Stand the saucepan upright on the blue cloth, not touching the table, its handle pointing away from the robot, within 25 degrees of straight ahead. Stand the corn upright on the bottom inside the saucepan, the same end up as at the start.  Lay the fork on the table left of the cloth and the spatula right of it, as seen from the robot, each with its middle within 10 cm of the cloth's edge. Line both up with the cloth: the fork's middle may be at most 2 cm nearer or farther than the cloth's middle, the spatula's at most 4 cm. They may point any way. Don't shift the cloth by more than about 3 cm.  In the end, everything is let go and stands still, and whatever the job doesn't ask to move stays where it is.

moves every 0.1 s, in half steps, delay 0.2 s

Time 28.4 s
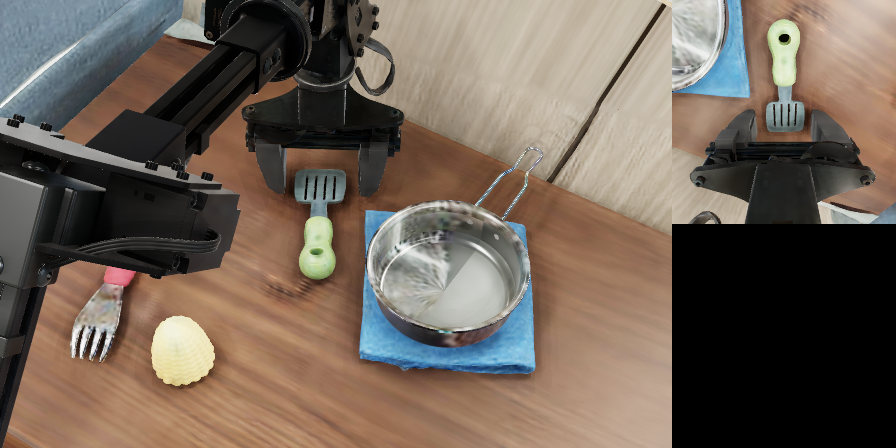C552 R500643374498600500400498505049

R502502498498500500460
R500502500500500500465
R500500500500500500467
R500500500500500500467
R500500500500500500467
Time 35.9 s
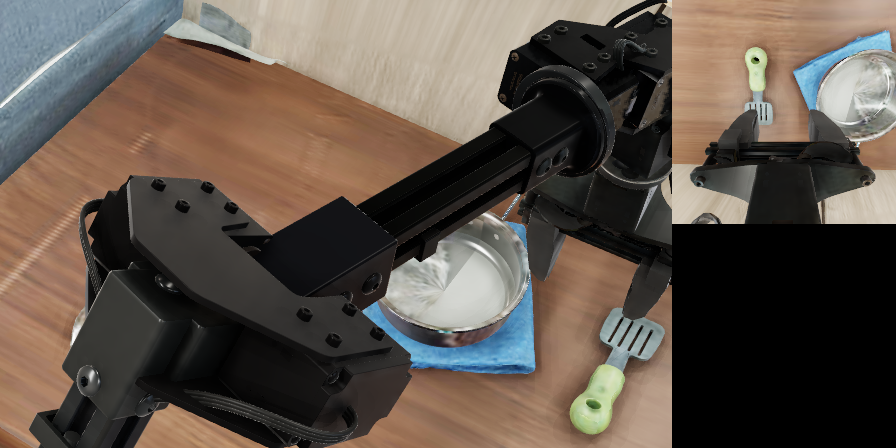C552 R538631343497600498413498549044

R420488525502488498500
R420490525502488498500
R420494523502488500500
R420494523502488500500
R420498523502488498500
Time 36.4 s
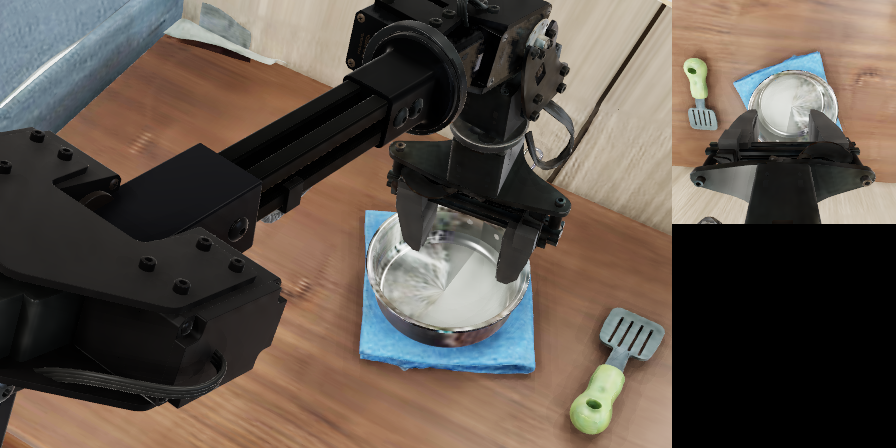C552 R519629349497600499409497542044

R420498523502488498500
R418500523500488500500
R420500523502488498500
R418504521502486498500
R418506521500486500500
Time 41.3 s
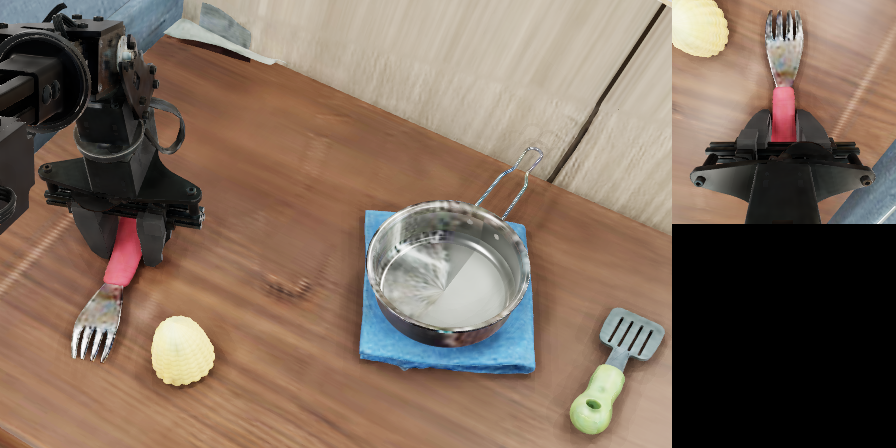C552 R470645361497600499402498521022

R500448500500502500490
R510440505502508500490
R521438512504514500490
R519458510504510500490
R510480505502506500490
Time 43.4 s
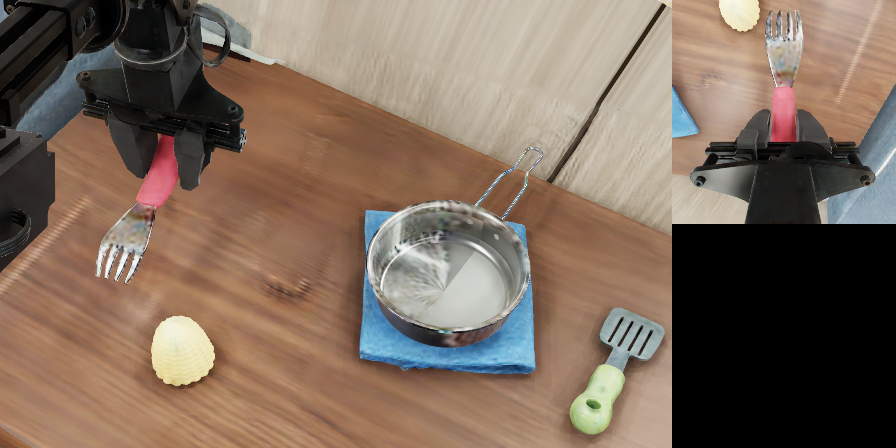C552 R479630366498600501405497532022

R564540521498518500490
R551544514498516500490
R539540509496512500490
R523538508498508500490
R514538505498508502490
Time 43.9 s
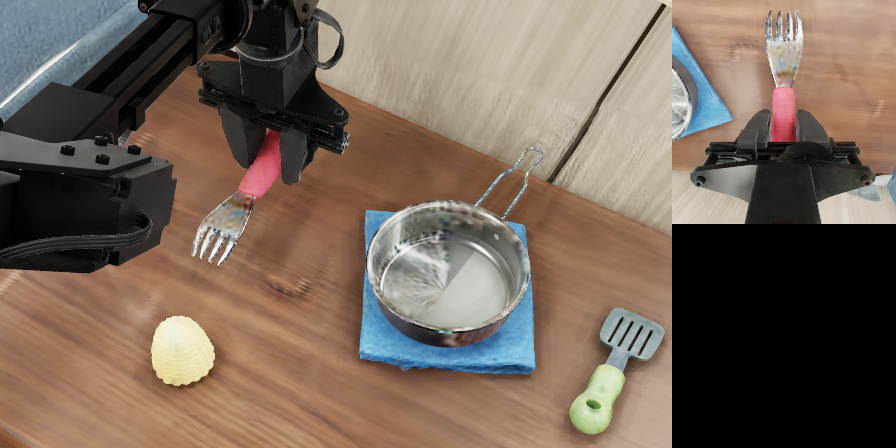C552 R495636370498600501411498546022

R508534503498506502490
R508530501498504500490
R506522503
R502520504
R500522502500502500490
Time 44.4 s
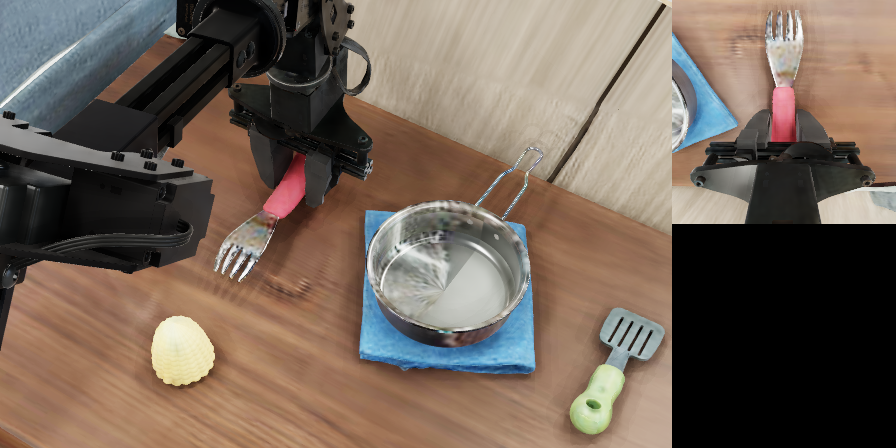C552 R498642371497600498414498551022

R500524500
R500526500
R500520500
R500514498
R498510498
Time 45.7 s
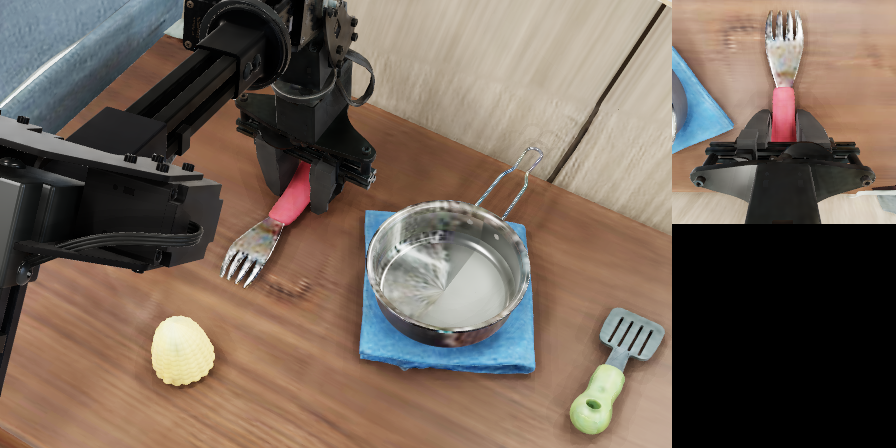C552 R499645372498600500415498552022

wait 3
R500500500500502500528
R500500500500502500528
R500502500500500500523
R500502498498498500506
hold
hold
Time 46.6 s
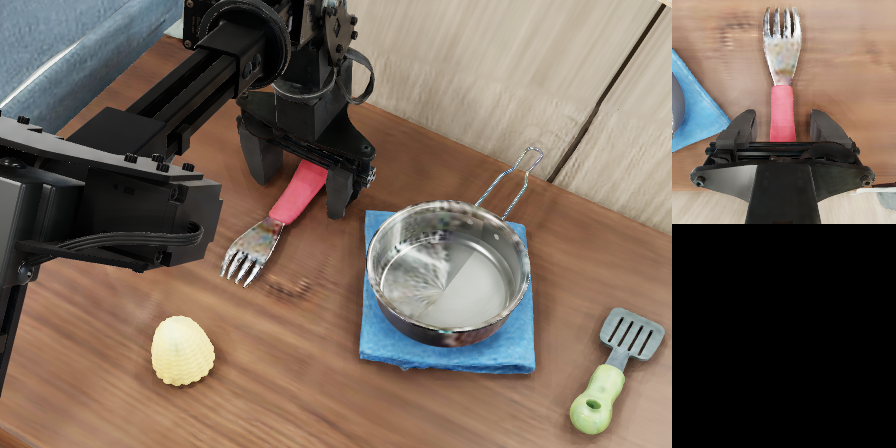C552 R499645372498600501415498553048

hold
R495478492500494500500
R493454487500490500500
R484444473502482500500
R477438466504478500500
R472436460506478497500
R468442459506476497500
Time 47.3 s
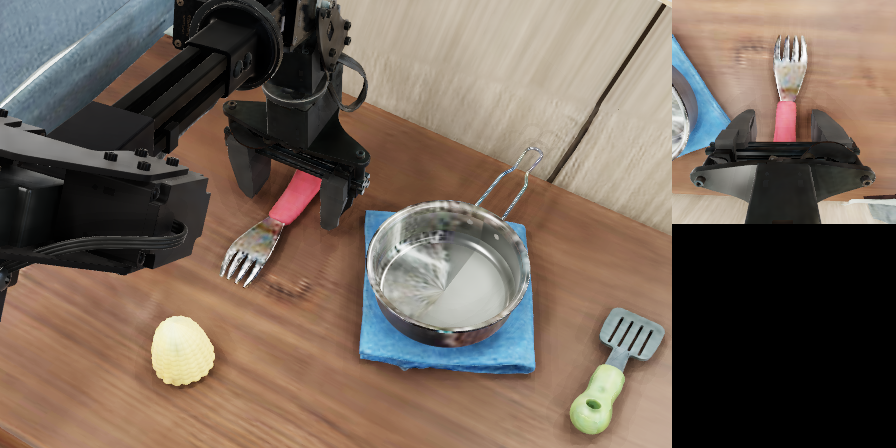C552 R496641366496600496410498544049

R466448457506476497500
R466452455508476497500
R464456455508474497500
R460458453506474497500
R474468476506484497500
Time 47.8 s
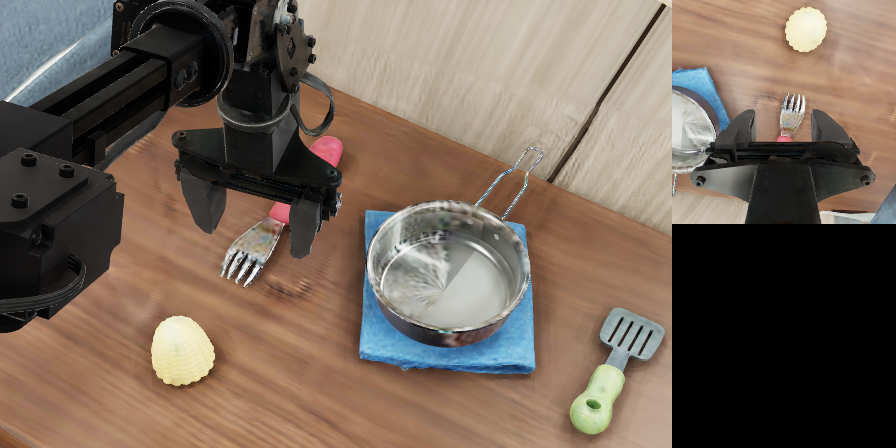C552 R490634355496600496405497531049

R478476478506484497500
R475480472506482497500
R475480472506484497500
R478482480506484497500
R481486484506486497500
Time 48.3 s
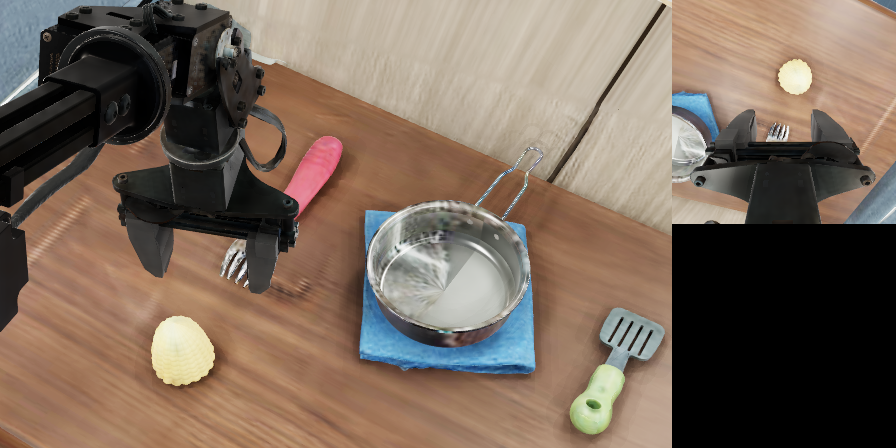C552 R484631346496600496402497518049

R483490487506488497500
R487488491506490497500
R489488493504490498500
R490492497504490498500
R492498499504490498500
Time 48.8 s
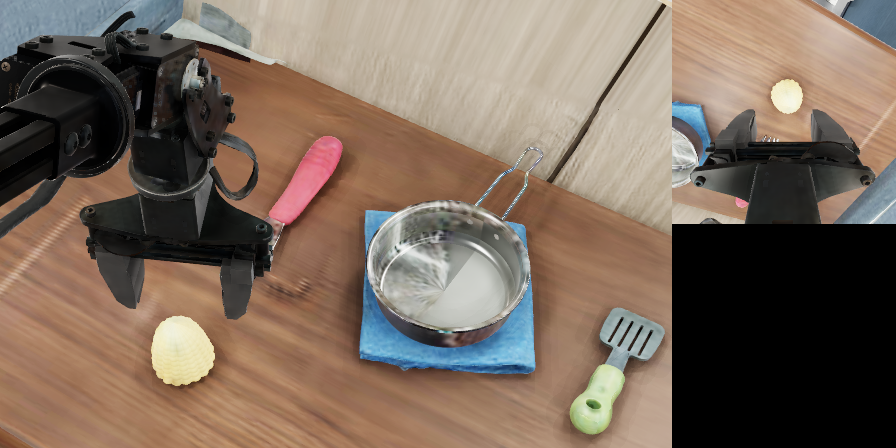C552 R481631342496600497401497512049

R492502499504490498500
R494498501506492497500
R494494501504494498500
R494492503504494498500
R496490504504494498500
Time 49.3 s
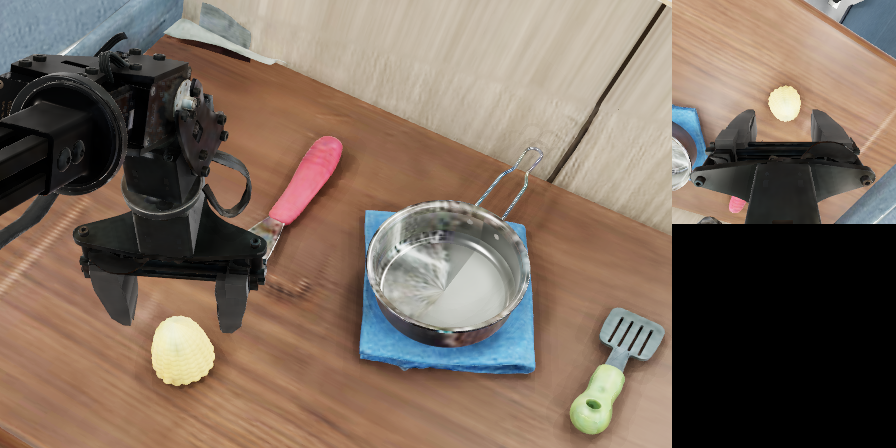C552 R480633341496600497400497508049

R496490504504496498500
R496488504504496498500
R496488504504494498500
R498492502
R498494504
R498496502
hold
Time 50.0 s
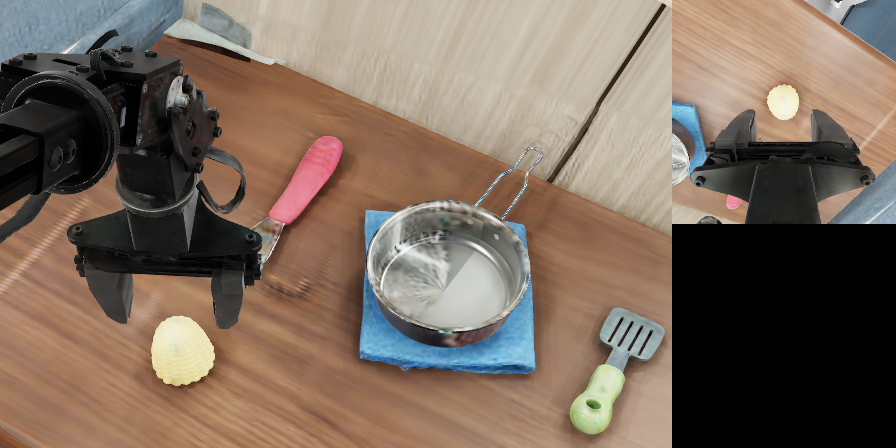C552 R479632341497600498400497506049

hold
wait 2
R500520498
R500534498
R498538496
R498536496
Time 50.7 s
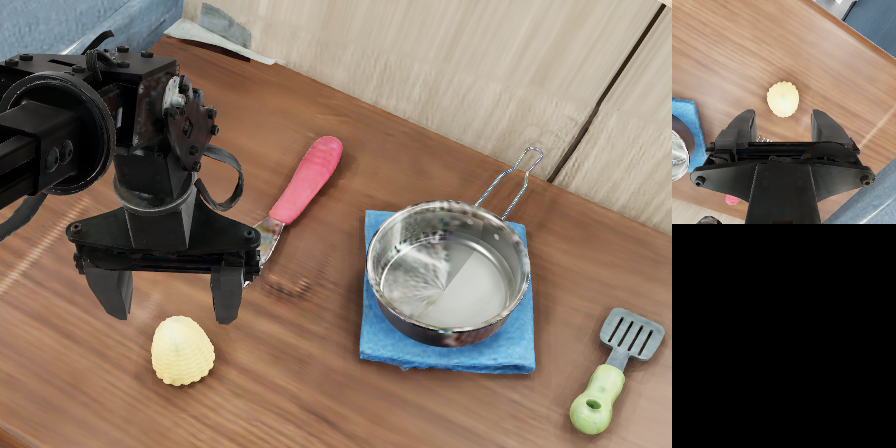C552 R479633342498600500400498506049

R498530496
R500526496
R500524496
R500524496
R500522496
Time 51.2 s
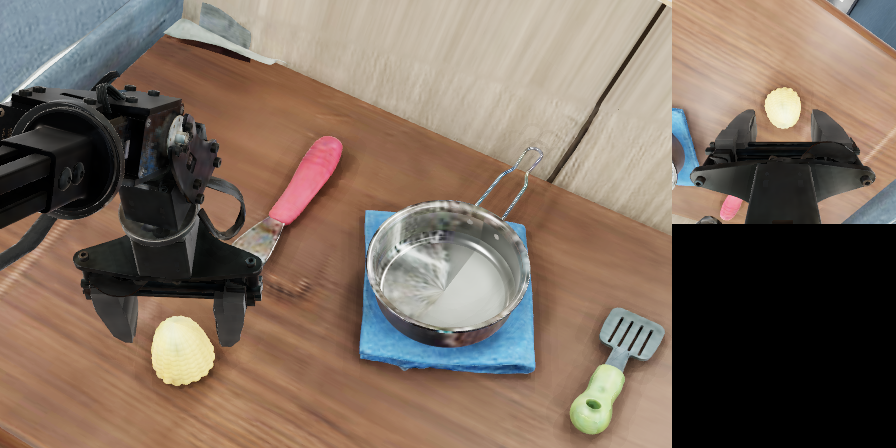C552 R479638342498600500400498506049

R497522494
R499516494
R500510496
R498508498
R500508498
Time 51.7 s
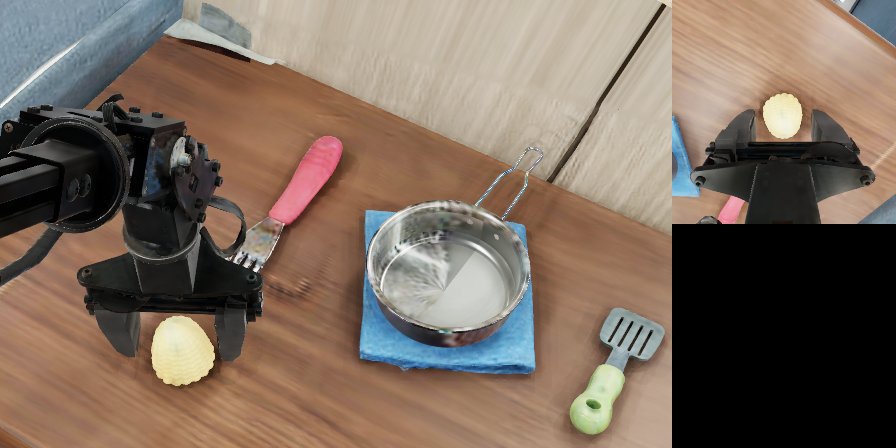C552 R479641341498600500400498506049

R500508498
R500504498
hold
hold
hold
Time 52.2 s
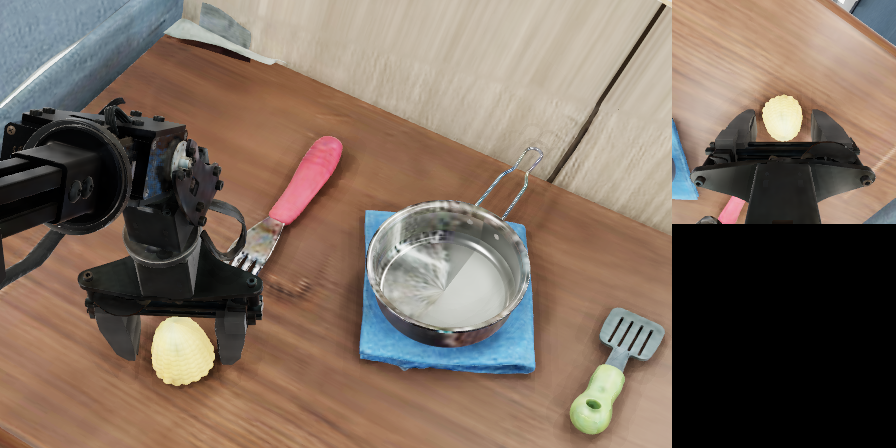C552 R479642341498600499400498506049

hold
R500500500500502500460
R500500500500502500460
R500500500500500500464
R500500500500500500469
R500500500500502500470
R500500500500500500470
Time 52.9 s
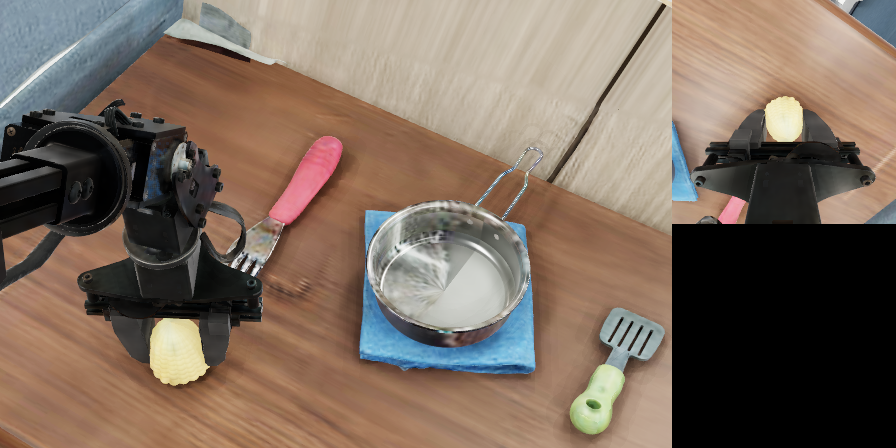C552 R479643341498600499400498505031

R500476500
R500450500
R514442505502504500490
R527442514504508498490
R521462510504506498490
R512482505
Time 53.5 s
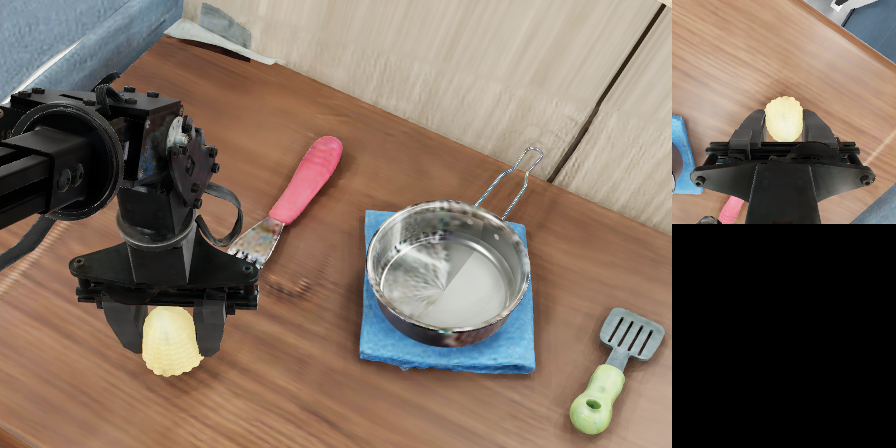C552 R479637340497600496400497506031

R508492499
R506492499
R506492499
R506492499
R506494499
R504496500
hold
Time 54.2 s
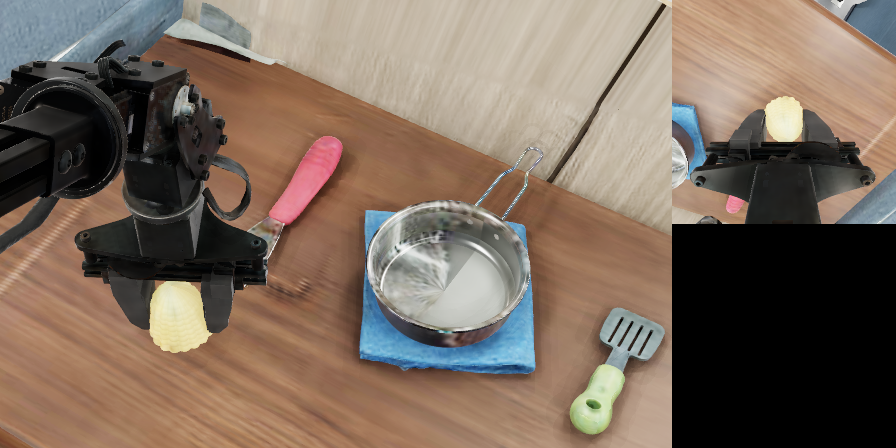C552 R480634341497600498400498506031

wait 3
R521486506500504500490
R543474512500508500490
R562478517502510500490
R572488516500512500490
R571500514498514502490
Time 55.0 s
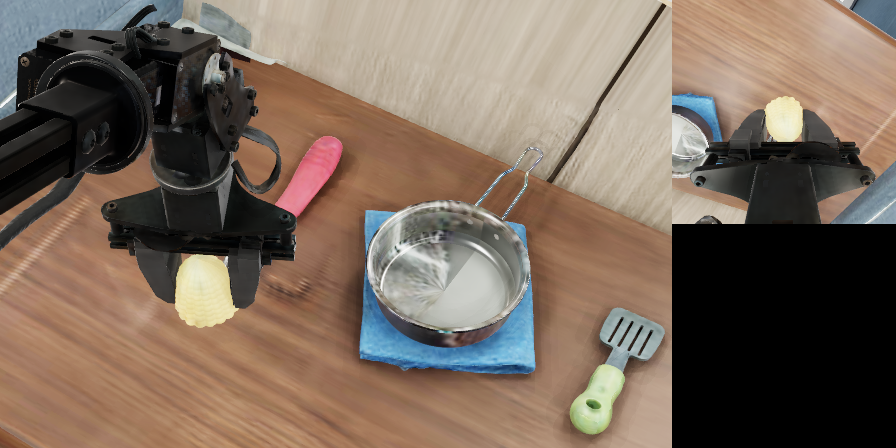C552 R488628344499600500401499511031

R574506516498512502490
R573510514498512502490
R571514514496512502490
R569518514496512504490
R570524516498512504490
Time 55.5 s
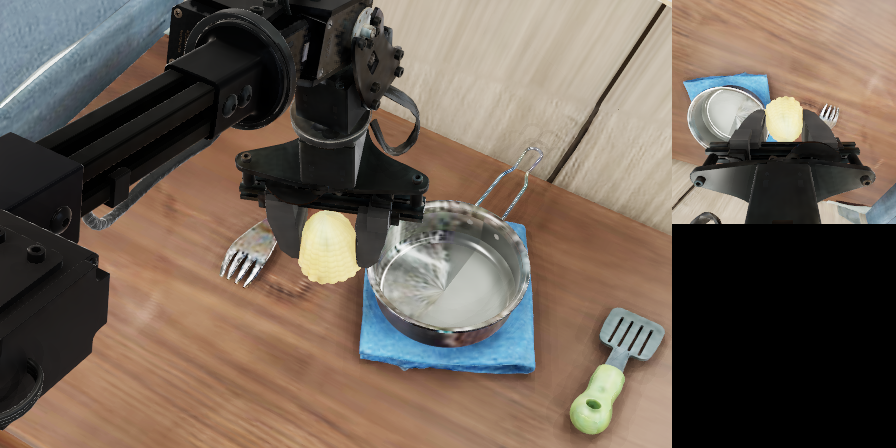C552 R504626348499600500402499520031

R561536513498512502490
R549544508498510502490
R533540505498506504490
R516538503
R504538502
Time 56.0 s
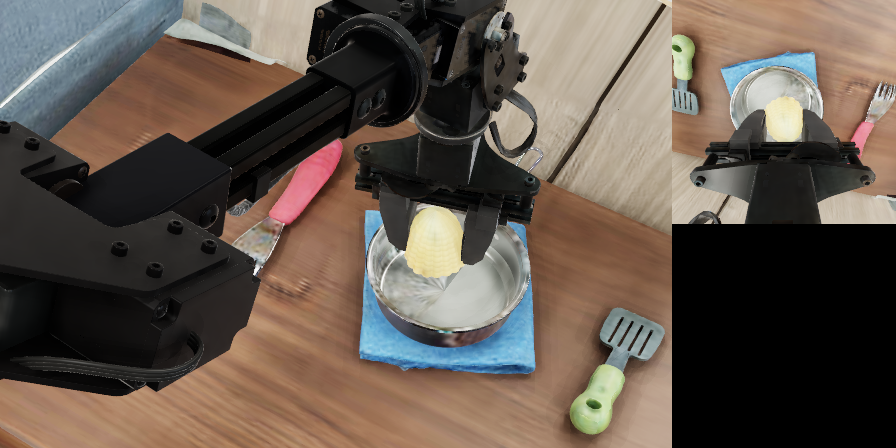C552 R519631351499600499404499528031

R498536500
R498532500
R498524502
R496526500
R496526500
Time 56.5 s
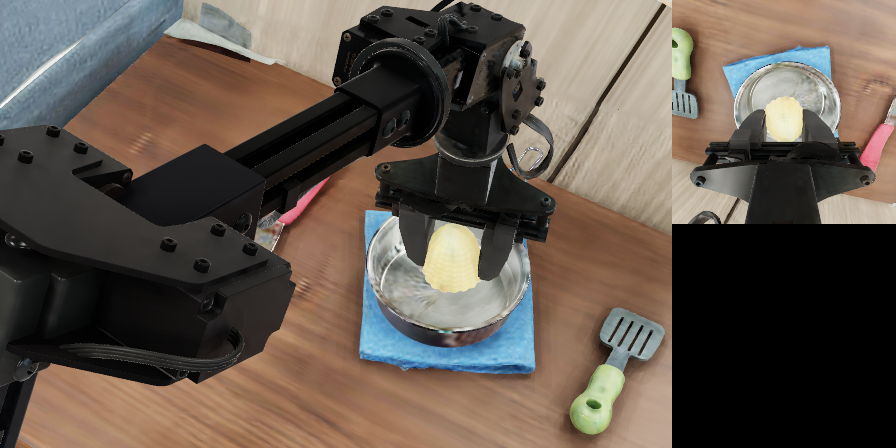C552 R521636352500600500404500529031

R494528501
R496528498
R496522498
R496516500
R496512500
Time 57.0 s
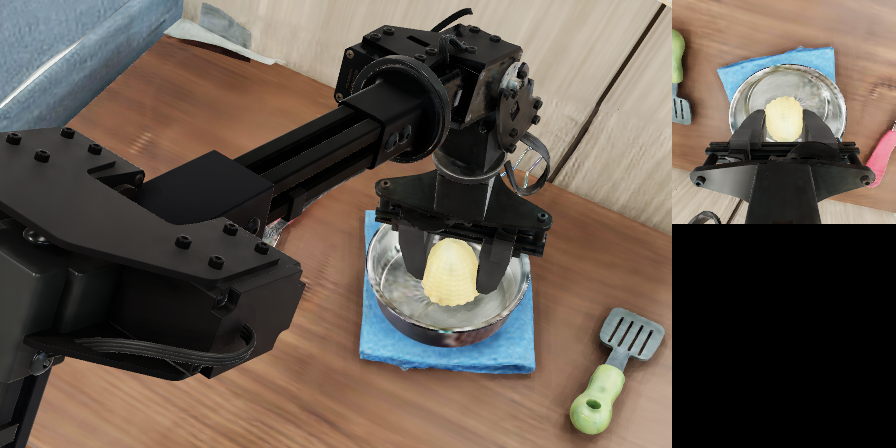C552 R521639352500600500404500529031

R496512500
R496512500
R496510500
R496508498
R498506500
hold
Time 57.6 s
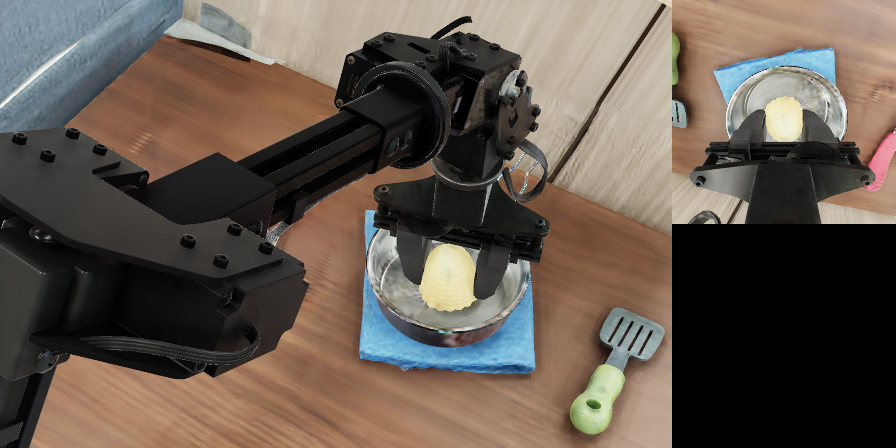C552 R521640352499600500404499529031

hold
R498502500500502500514
R498502500498502500513
R500502500498502500511
hold
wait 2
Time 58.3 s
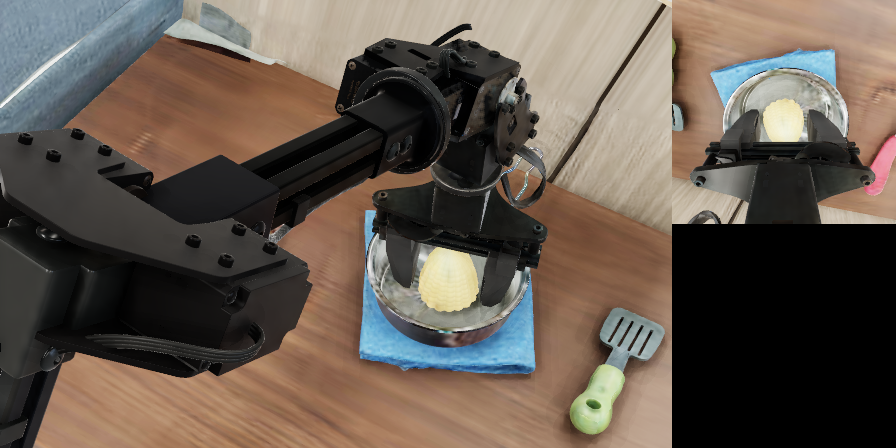C552 R521641352498600499404499529042

hold
R500474500
R498448500
R486436501
R478424504
R466428505
R464434505
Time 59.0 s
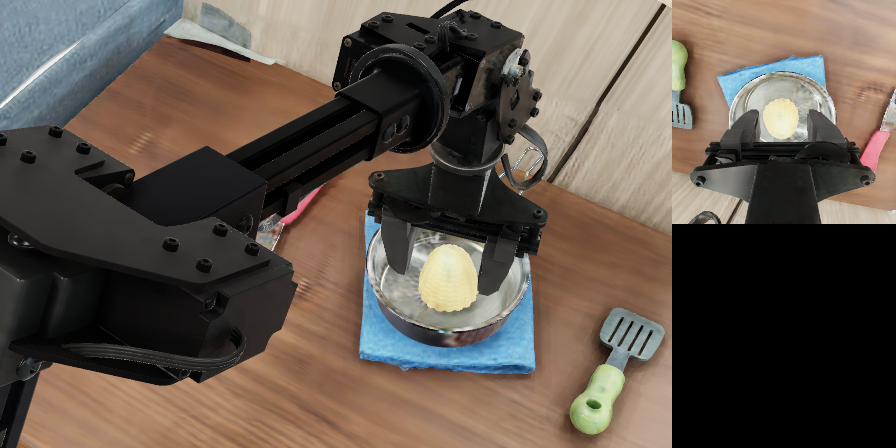C552 R520635350496600497405498531042

R459442508
R462450505
R470466505
R476478504
R480488500
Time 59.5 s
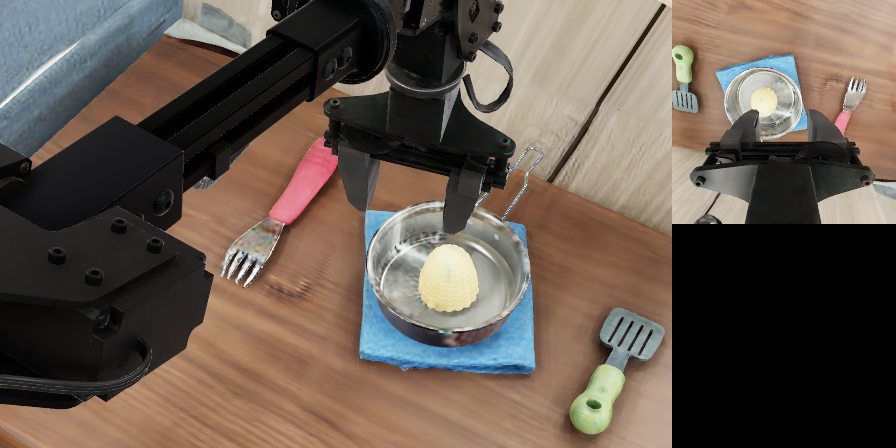C552 R513621351498600500405498531042

R486492499
R490494501
R494496501
R494496501
R494494501
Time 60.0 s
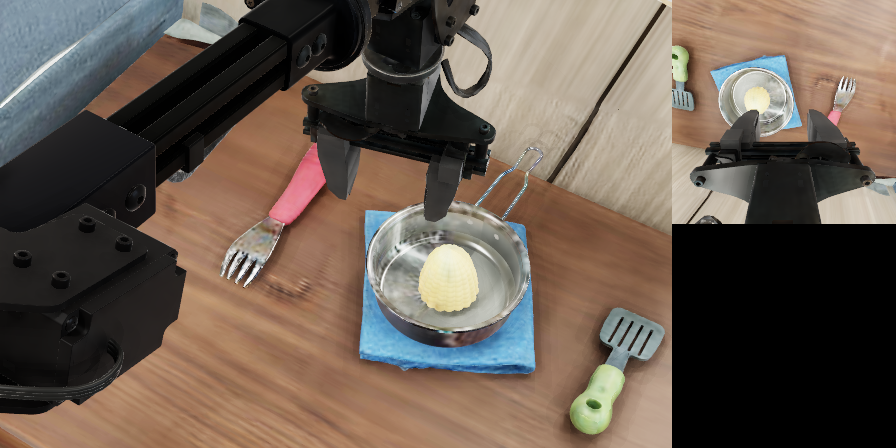C552 R511619351498600500405498531042

R496494500
R496496502
R496498500
hold
hold
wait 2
